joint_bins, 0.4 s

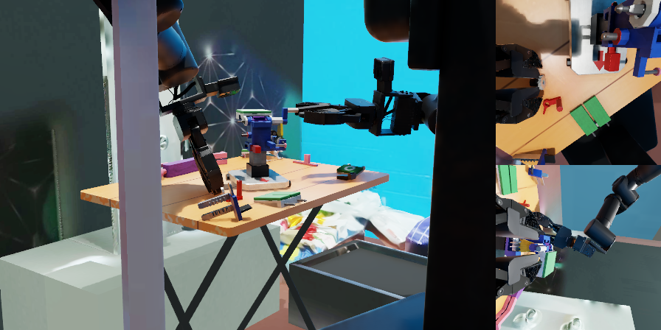R joints -20 -50 76 -74 -34 -59 18, 327 -75 153, 36 93 4, 92 -36 15, 24. L joints -47 38 -75 -85 -9 20 -82, 334 153 19, -40 -17 -90, -86 41 30, 14. Camera -696 858 311, 78 -60 -20, -61 -79 0

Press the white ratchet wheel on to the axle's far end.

117 80 130 44 146 206 94 77 123 139 131 94 126 151 121 0
